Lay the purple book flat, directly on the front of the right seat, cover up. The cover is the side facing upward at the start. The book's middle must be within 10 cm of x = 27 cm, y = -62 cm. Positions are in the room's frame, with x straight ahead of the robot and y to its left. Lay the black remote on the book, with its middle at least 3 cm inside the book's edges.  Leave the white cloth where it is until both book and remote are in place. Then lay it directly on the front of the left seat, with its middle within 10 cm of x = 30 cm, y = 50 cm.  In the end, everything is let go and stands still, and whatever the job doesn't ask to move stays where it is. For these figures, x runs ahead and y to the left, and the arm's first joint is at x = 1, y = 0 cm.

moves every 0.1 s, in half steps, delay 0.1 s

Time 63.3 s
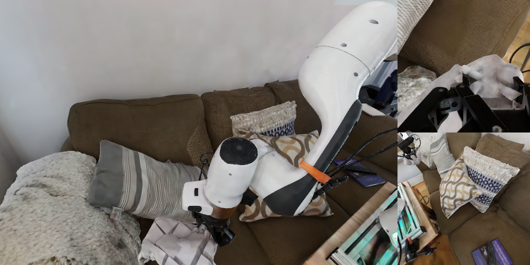C534 R510647324489599506569512429051e600507348

R549628523508500500490
R558618540508500500490
R564612547506500501490
R568608548506500501490
R569604544506500499490
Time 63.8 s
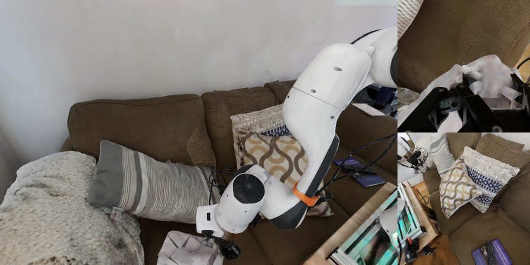C534 R519672329488599510569515429051e592519345

R569600542506500499490
R560592536507500497490
R551588533507500497490
R541584533507500497490
R536584532507500497490
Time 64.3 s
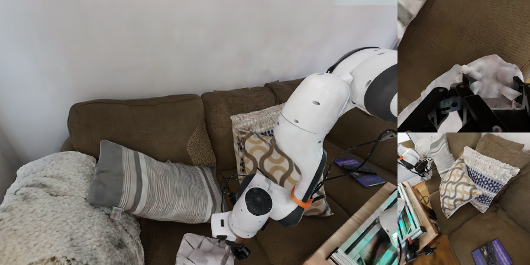C534 R532690337491599513569516429051e587529342

R530576529508500499490
R525568524506500499490
R517558517
R510550512
R504532509
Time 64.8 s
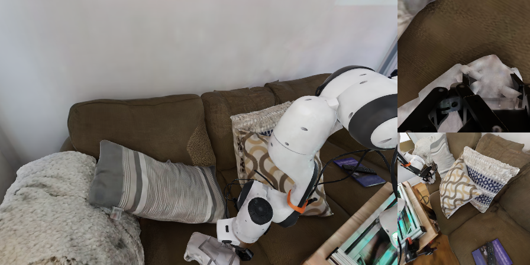C534 R539703342492599515569516430051e584539339

R500520508
R499510506
R499506506
R501504506
R501504506
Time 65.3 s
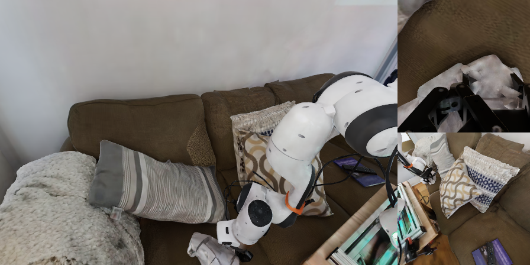C534 R539706342492599515569516430051e583542338

R503504506
R503504504
R503504504
R503502504
R505502503
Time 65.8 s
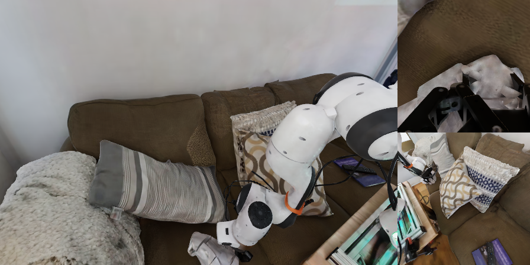C534 R539706342492598516569517430051e583543337

R505502503
R504500501
hold
hold
hold
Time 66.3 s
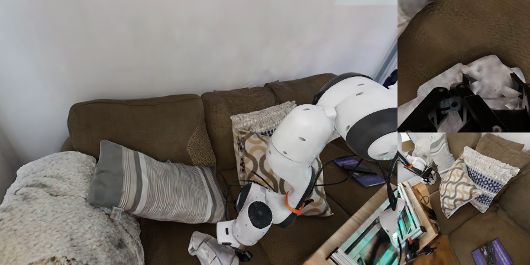C534 R539707343492598516569517430051e583543337

hold
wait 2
R502500500500502498538
R502500500500502498538
R502500500500502498538
R502500500500500500530
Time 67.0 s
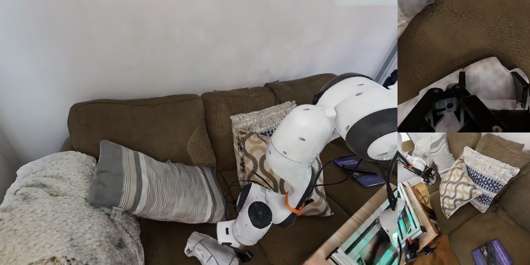C534 R539707343492598516569517430063e583543337

R496494499500500500521
R491492498500500500512
R491492498
R493492497
R496492501
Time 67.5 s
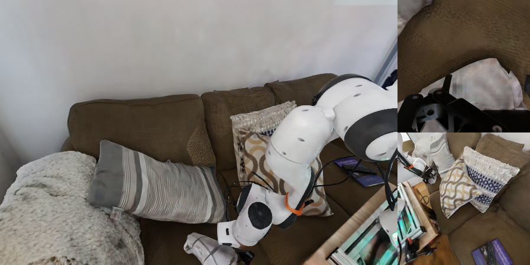C534 R540708343492598516569517430088e583544337

R498492500
R500494502
R502496502
R506498501
R506498499
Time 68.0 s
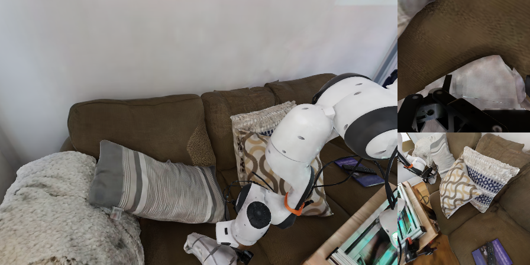C534 R538707343492598516569517430088e583543338

R509478494
R511458492
R512430490
R514410487
R522394490
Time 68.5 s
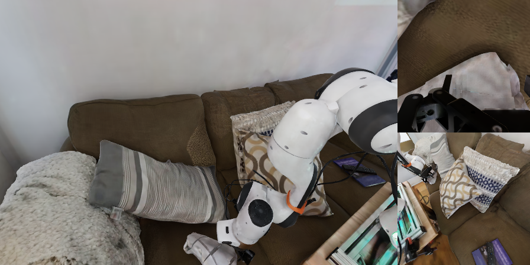C534 R539702342492598516569517430088e584538338

R531386492
R548372497
R559360501
R564362504
R564366504
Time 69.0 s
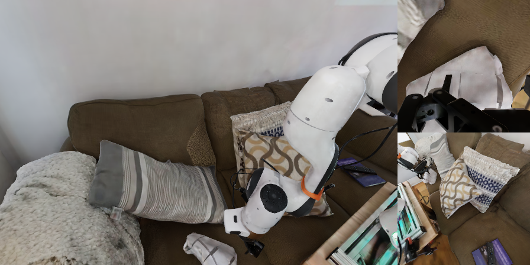C534 R543683340492598516570517430088e590520338

R554388504
R545410502
R531442500
R518468501
R508486500
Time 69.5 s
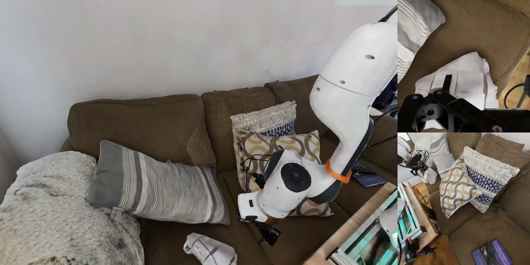C534 R551666341493598516570517430088e600504339

R502494500
R498496500
R494496501
R494496501
R494496501
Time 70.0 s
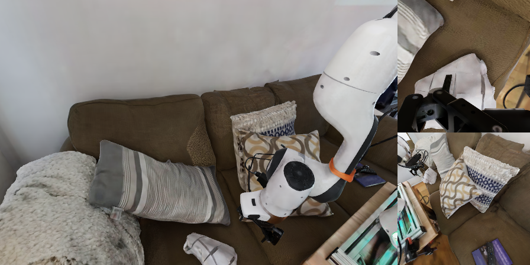C534 R552665341493598516570517430088e601502339

R496498501
hold
hold
hold
hold
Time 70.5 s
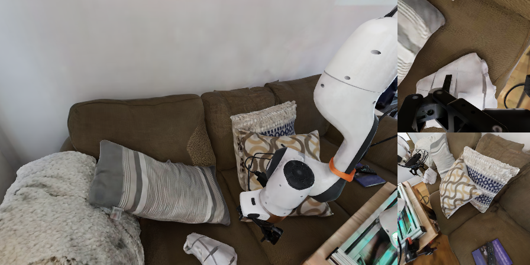C534 R551665341493598516569517430088e601502339

hold
hold
hold
hold
hold
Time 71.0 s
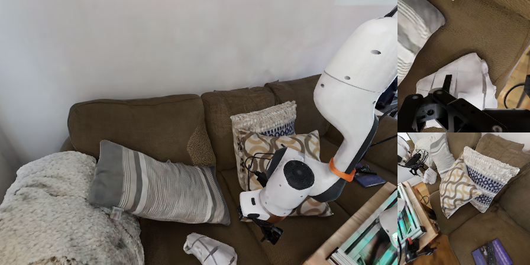C534 R551665341493598516569517430088e601502339

hold
hold
hold
hold
hold
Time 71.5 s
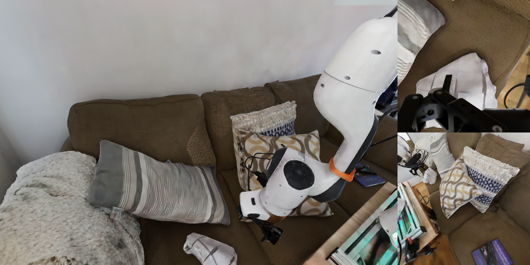C534 R551665341493598516569517430088e601502339

done
